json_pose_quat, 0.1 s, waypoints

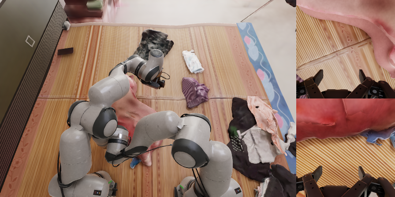R 217 261 75, -6 7 -100, -72 -69 0, 89. L 656 -21 166, 1 -1 -100, 35 94 -1, 89. Camera 75 5 1134, 44 1 -90, 6 -100 2
{"right": {"position": [0.217, 0.261, 0.075], "rotation": [0.019, -0.918, 0.393, 0.039], "gripper": 0.089}, "left": {"position": [0.656, -0.021, 0.166], "rotation": [0.003, 0.179, 0.984, -0.004], "gripper": 0.089}}

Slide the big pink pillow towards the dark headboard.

{"right": {"rotation": [0.017, -0.918, 0.394, 0.041]}, "left": {"position": [0.663, -0.030, 0.164], "rotation": [0.000, 0.221, 0.975, 0.002]}}
